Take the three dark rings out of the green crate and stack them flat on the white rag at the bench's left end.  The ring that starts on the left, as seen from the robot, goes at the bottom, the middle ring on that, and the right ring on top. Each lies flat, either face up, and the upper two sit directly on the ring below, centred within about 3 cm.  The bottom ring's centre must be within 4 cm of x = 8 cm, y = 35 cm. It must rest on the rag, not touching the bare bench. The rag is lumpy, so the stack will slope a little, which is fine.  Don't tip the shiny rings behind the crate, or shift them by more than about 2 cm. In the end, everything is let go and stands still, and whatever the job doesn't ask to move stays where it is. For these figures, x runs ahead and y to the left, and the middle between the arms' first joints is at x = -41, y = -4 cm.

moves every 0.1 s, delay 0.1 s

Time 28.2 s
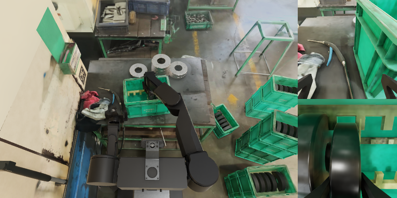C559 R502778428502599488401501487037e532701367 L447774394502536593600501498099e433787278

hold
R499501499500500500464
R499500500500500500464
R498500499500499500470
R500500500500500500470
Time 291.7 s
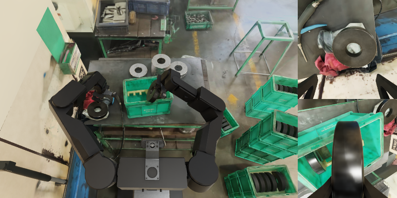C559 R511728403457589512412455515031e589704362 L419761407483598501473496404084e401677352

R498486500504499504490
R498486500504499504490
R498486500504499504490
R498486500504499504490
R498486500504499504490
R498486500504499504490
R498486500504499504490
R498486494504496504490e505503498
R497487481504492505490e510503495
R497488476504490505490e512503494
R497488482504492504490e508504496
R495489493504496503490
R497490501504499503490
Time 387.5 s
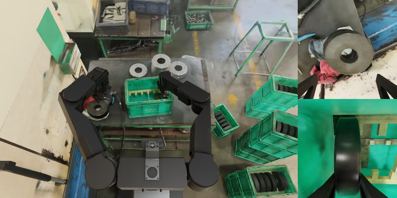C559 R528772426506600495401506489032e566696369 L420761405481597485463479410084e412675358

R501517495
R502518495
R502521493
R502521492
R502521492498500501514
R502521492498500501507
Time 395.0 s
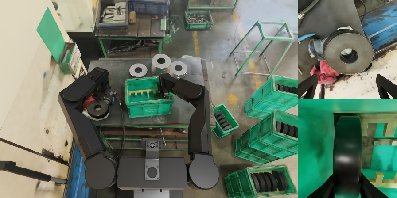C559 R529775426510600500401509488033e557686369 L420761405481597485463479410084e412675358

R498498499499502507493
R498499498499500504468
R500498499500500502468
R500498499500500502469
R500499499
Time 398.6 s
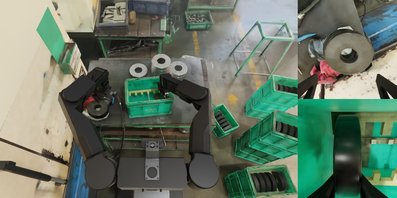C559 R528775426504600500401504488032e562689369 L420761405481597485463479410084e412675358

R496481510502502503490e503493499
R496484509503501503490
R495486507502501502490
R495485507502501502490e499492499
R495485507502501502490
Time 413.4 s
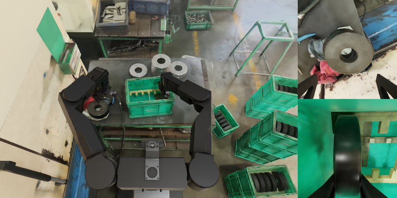C559 R529773426503600498401503489031e566692369 L420761405481597485463479410084e412675358

R486490503502498501490
R486490503502498501490
R486490502502498501490
R486489502
R486490502
R486490502
R486489502
R486489502
R486489502
R486490502
R486490502
R489495501e494497501
R496505499500500501490e498503500
R500510497e500506500
R496506497e498504500
R496504496
R496504496
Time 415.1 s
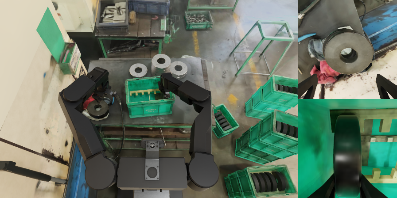C559 R529774427503600500401503490031e566693369 L420761405481597485463479410084e412675358

R496504496
R496504496
R496504496
R496504496
R496504496
R496504496
R496503496
R496504496
R496503497
R496503497
R497503497
R497503497
R498503497
R498503497
R499503498
R499503498
R499503498
R500503498
R500503498
R499503498
R499503498
R500502498
R500502498
R499502498
R499502499e494497501
R499501500500499499490e488489501
R503501500500500497490e486487501
R503501501501500497490e489492501
R503501501
R502501501
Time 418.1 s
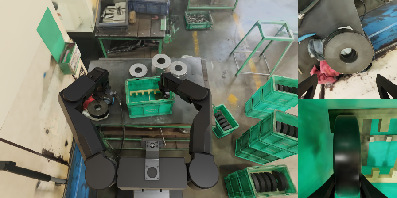C559 R529774427502600500401502490032e564689369 L420761405481597485463479410084e412675358

hold
hold
hold
hold
hold
hold
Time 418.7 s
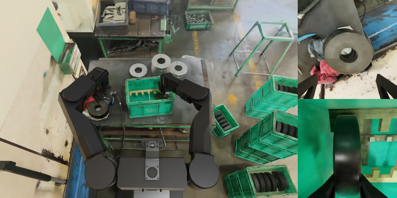C559 R529774427503600500401503490032e563689369 L420761405481597485463479410084e412675358

hold
hold
R499495503e497497500
R499488507502500500490e497492499
R499484509503501500490e497489499
R499485508503501500490e499490499
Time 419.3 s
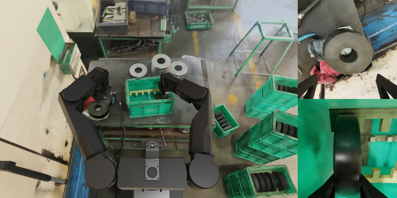C559 R529774427504600500401504489031e562689369 L420761405481597485463479410084e412675358

R500486508503501500490
R501486508503501500490
R501486508503501500490
R501486508503501500490
R501486508503501500490
R501486508503500500490
R501487507
R500487507
R500487507
R500487507
R501488507
R501488507
R501488507
R501488507
R501488507
R501488507
R501488507
R501488507
R498487506502501501490e502494499
R494484504500500502490e502495499
R492483503e502496499
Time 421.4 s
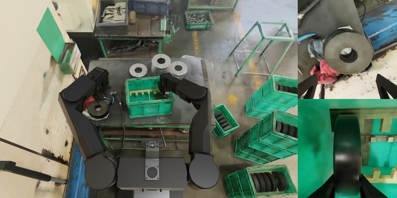C559 R529774427505600499401505490032e561688369 L420761405481597485463479410084e412675358

R492485506501500503490e502496499
R491482506501499503490e502496499
R492485507502500504490
R492485508502499504490e502495499
R493484508502500503490
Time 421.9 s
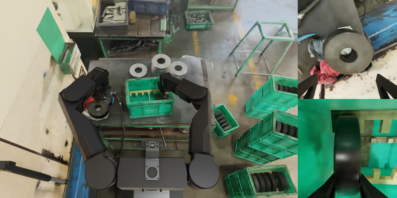C559 R529774426506600498401506490032e561688369 L420761405481597485463479410084e412675358

R493485508503500503490
R494487508503500504490
R493487508502500504490
R494487507502500503490
R494487508503500503490
R494487508502500503490
R494487507502500503490
R494487508503500503490
R494487508503500503490
R494487508502500503490
R494487507502500504490
R496486509502501504490e503496499
R501484511501501504490e504496499
R504483512500502504490e504496499
R504485512502502503490e504496499
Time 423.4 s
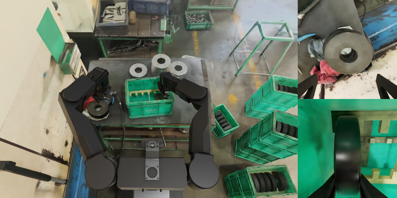C559 R529773426505600497401505489031e561688369 L420761405481597485463479410084e412675358

R502482513501501504490e505496499
R503483513502502503490
R503486512503503503490
R502483513503502503490e505495499
R502483513503503503490
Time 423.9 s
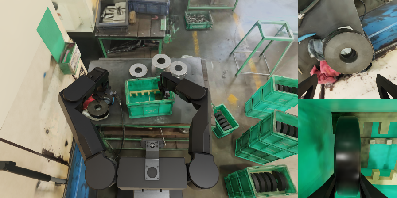C559 R529773426505600495401504488032e561688369 L420761405481597485463479410084e412675358

R502485513503502503490
R502484513503502503490e504495499
R502484513503503503490
R501485512504503503490
R502486512504502502490
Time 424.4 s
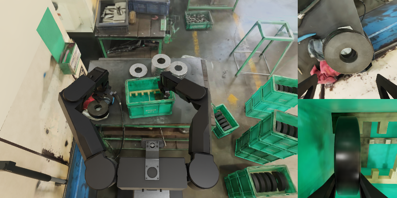C559 R529772426504600495401504489031e561688369 L420761405481597485463479410084e412675358

R502487511503502502490
R502487511503502502490
R502487511503502502490
R502487511503502502490
R502487511503502502490
R502487511503502502490
R502487511503502502490
R502487511503502502490
R502487511503502502490
R502487511503502502490
R496488508502500502490e501496499
R485490503501498503490e496496500
R480491500501497503490e493496500
R482491501501497503490e494496500
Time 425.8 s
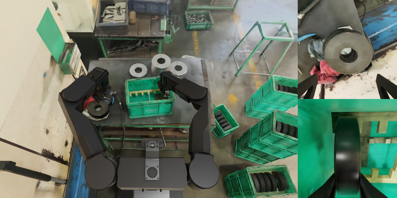C559 R529772426505600495401504489031e561688369 L420761405481597485463479410084e412675358

R482491501501497503490
R482491501501497503490
R482491501501497503490
R482491501501497503490
R482491501501497503490
R482491501501497503490
R482491501501497503490
R482491501501497503490
R482491501501497503490
R482491501501497503490
R482491501501497503490
R482491501501497503490
R482491501501497503490
R489491503503499503490e501496499
R502489506506501503490e514496498
R508488507507502503490e521495497
R506489505504501504490e517496498
R502489505502500503490
R503489507502501503490
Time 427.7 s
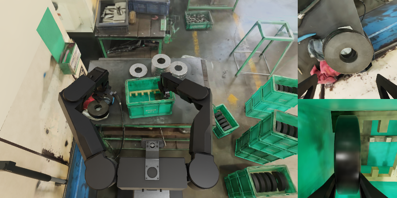C559 R529772426504600499401504489031e564688369 L420761405481597485463479410084e412675358

R503489508503501503490
R503489508503501503490
R503489507502501503490
R503489507502501503490
R503489508503501503490
R503489507502501503490
R503489507502501502490
R503489508503501503490
R503489508503501503490
R503489507502501502490
R503489507502501502490
R503489508503501503490
R503489508503502503490e507496499
R505489507502502503490e508496499
R506489507502502503490e508496498
R506489508502502503490e508496499
R506488507502502502490
R506488508502502502490
R505488508502501503490
R505489508502502503490
R506488509502502502490
R505488509502502502490
R506488509503502502490
R506488509503502502490
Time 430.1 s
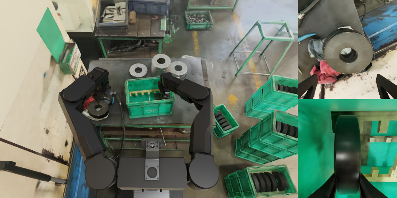C559 R529772426504600499401504488031e564688369 L420761405481597485463479410084e412675358

R505489508502502503490
R505488508502502503490
R505488509502502502490
R506488509503502502490
R505488509503502503490
R505489508502502503490
R506486508503502503490e510495498
R507483509504502504490e517495497
R507480508504502504490e519496497
R507482510504502504490e516496497
R506487509503502503490
R506489507502502503490
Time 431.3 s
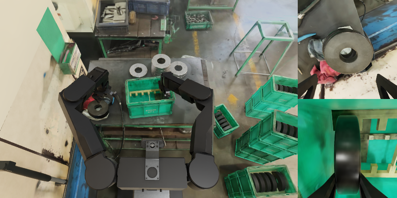C559 R529770426503600502401503489031e567688368 L420761405481597485463479410084e412675358

R506489507502502503490
R506489507502502503490
R506489508502502503490
R506489508503502503490
R506489508503502503490
R506489507502502503490
R506489507502502503490
R506489508502502503490
R506489508502502503490
R506489508502502503490
R506489508502502503490
R506486508503502503490e510496498
R506482508503502503490e513496497
R505479507504501503490e515496497
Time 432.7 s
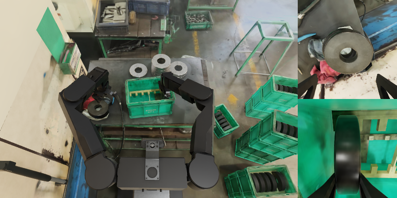C559 R529770426503600502401503488031e567688368 L420761405481597485463479410084e412675358

R505482508504502503490e513496497
R505486508503502503490
R505488508503501503490
R505488508503501503490
R505488508502501503490
R505488508502501503490
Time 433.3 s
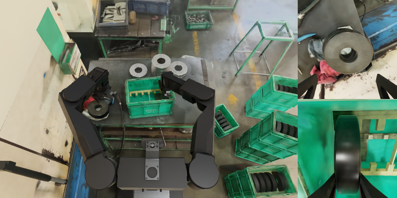C559 R529768426503600502401503489031e569688368 L420761405481597485463479410084e412675358

R505488509503502502490
R506488509503502502490
R505488509503502503490
R505488509503502503490
R505488508503502503490
R505488508503502503490
R505488508502502503490
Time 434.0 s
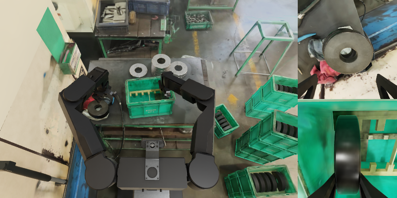C559 R529768426503600502401503488031e569688368 L420761405481597485463479410084e412675358

R505488508502501503490
R505488509503502503490
R505488509503502503490
R505488508503502503490
R505488508503502503490
R505488508502501503490
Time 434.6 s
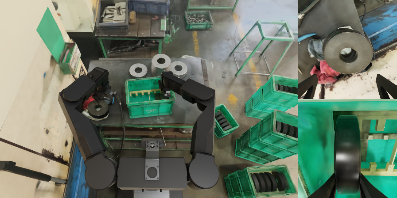C559 R529768426503600502401503488031e569688368 L420761405481597485463479410084e412675358

R505485508502501503490e509496498
R505480509503502503490e511496497
R505478509504502503490e513496497
R505481509504502503490e512496497
R505486507503501503490
R504488507502501503490
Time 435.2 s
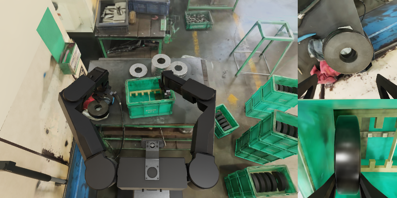C559 R529766426503600503401503489031e570688368 L420761405481597485463479410084e412675358

R505488507502501503490
R505487508503502503490
R505487508503502503490
R505487508503501503490
R504488508503501503490
R505488508503502503490
R505488507503501503490
R504488507502501503490
R505488507502501503490
R505488508503502503490
R505487509503502503490
R504488508503501503490
R504485508503501503490e509496498
R504479507503501503490e512496497
R503476508504501503490e513496497
